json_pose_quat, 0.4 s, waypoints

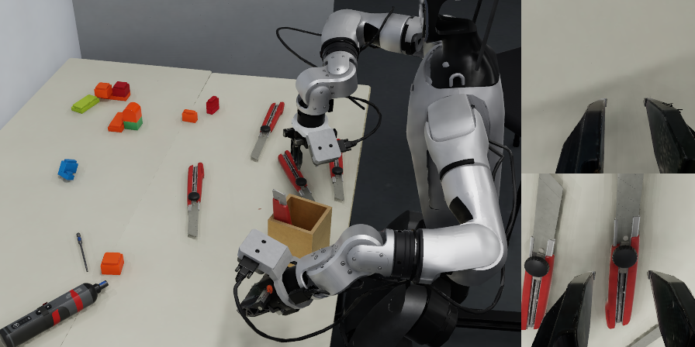R 229 -50 73, 3 -11 -99, 86 51 -3, 32. L 259 321 75, 71 -18 -68, -24 -97 1, 23. Camera 87 1010 819, 17 -79 -59, -98 -21 0
{"right": {"position": [0.229, -0.050, 0.073], "rotation": [0.039, 0.495, 0.867, -0.042], "gripper": 0.032}, "left": {"position": [0.259, 0.321, 0.075], "rotation": [0.052, 0.911, -0.109, 0.394], "gripper": 0.023}}

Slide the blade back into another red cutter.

{"right": {"position": [0.238, -0.055, 0.076], "rotation": [0.055, 0.511, 0.857, -0.043], "gripper": 0.031}, "left": {"gripper": 0.024}}
